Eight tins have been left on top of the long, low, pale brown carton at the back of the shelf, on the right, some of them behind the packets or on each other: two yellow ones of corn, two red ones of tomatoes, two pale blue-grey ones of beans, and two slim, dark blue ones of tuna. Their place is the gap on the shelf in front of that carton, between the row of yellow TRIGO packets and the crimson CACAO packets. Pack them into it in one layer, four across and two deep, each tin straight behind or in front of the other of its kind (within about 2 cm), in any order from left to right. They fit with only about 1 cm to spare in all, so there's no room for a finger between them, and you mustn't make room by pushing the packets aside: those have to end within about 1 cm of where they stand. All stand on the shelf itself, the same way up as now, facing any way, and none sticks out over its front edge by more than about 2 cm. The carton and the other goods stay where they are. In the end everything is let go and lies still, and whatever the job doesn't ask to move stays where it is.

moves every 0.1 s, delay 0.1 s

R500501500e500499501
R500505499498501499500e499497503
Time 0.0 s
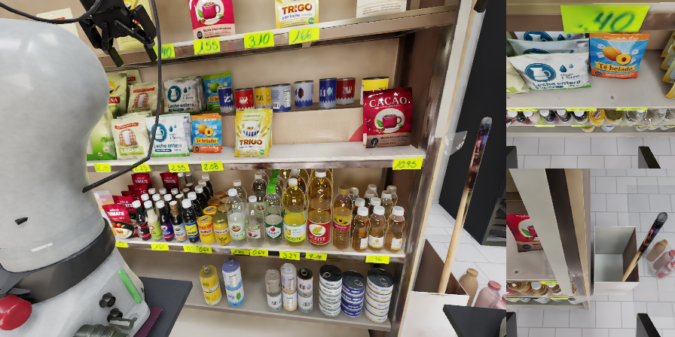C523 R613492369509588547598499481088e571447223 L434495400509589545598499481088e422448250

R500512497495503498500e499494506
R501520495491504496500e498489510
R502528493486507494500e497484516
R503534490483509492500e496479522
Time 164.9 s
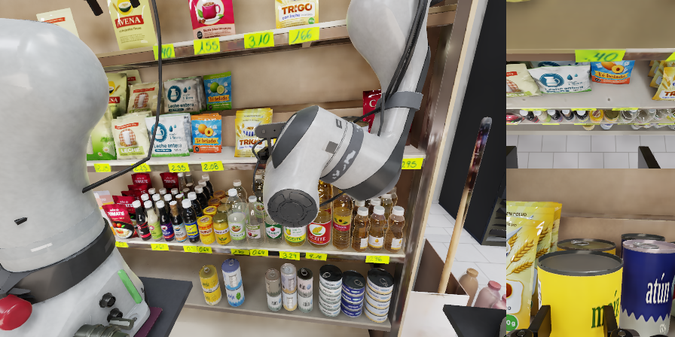C523 R519554407510506599599498490043e585457352 L433470395509589545598499481088e422448251

R494499503
R496499502
R498500501
hold
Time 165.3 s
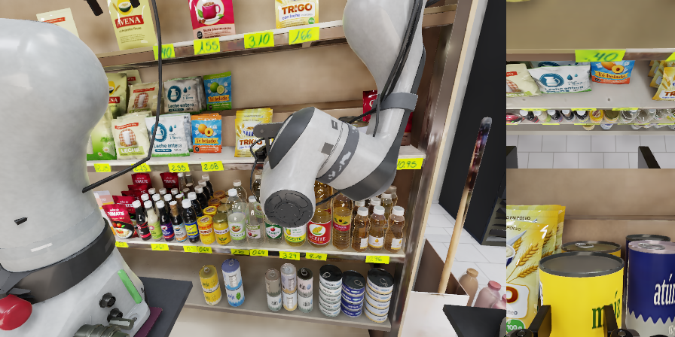C523 R517554408510505599600501490043e584457352 L433470395509589545598499481088e422448251

hold
R502501499
R502501499
R501498485499502499500
R501496472498504499500
R503487458497510500540
R505478448496515500540
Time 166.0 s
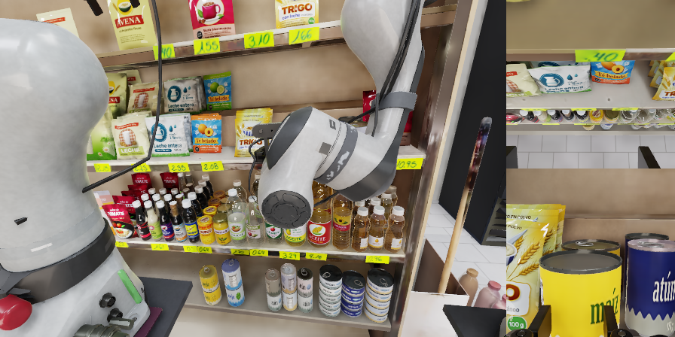C523 R517554406511506599599500488044e583457352 L433470395509589545598499481088e422448251

R507474451496518501540e499522513
R509474458495519501533e502528516
R512480469495519501525
R515486477494518501515
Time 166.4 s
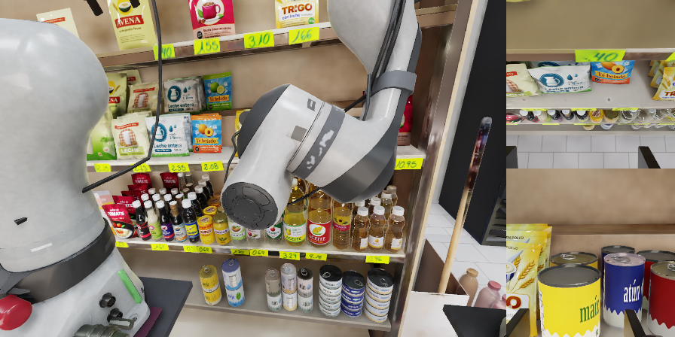C523 R517545393525507597597501475077e580458353 L433470395509589545598499481088e422448251

R512493487494514501506
R509498493495510500500
R508500497496507500500
R508500498497505499500
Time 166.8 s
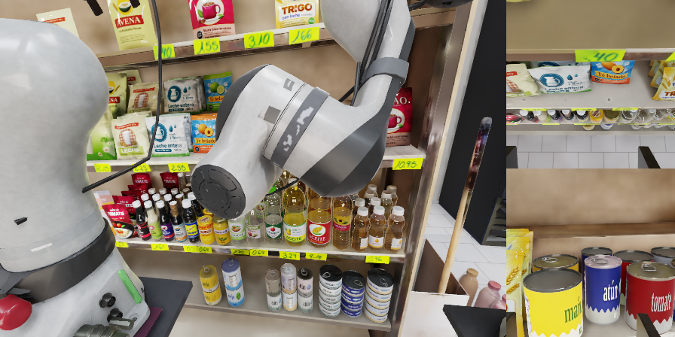C523 R519542389534510593594501465088e580462355 L433470395509589545598499481088e422448251

R507499498498504499500
R507499498498504499500
R506499498498504499500
R504500499498503500500
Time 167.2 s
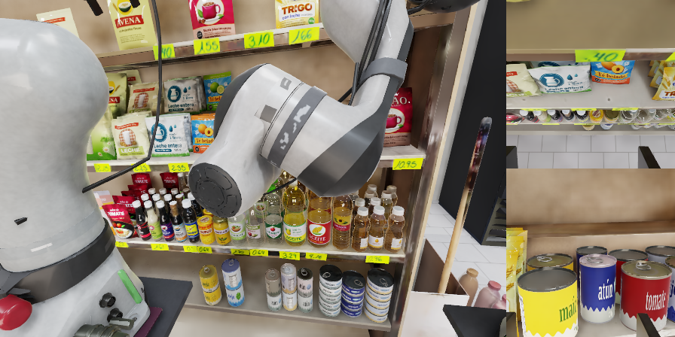C523 R520542388537511592593501463088e580463356 L433470395509589545598499481088e422448251

hold
hold
hold
hold
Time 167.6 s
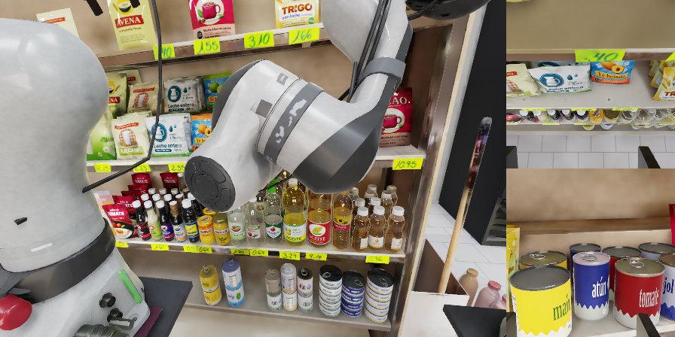C523 R521543388539513591592501461088e581465357 L433470395509589545598499481088e422448251

R499498500
R499498500
R499498500
hold
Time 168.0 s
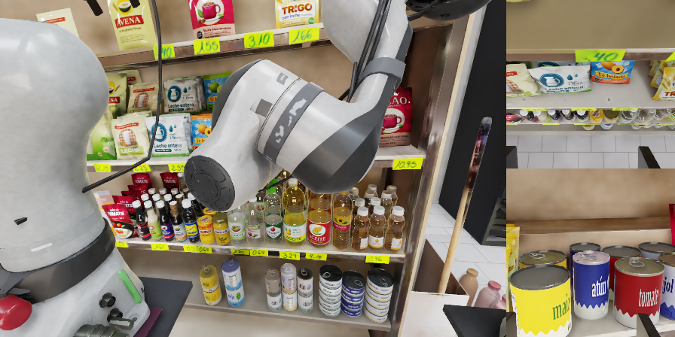C523 R521543388539513591592500461088e581465357 L433470395509589545598499481088e422448251

hold
hold
hold
hold
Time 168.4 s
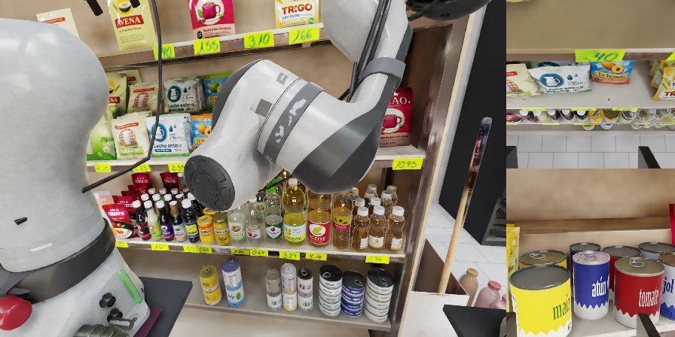C523 R521543388539513591592500461088e581465357 L433470395509589545598499481088e422448251

hold
hold
hold
hold
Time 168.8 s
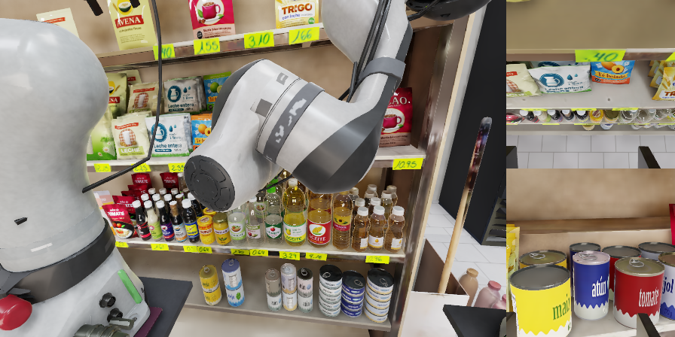C523 R521543388539513591592500461088e581465357 L433470395509589545598499481088e422448251

done
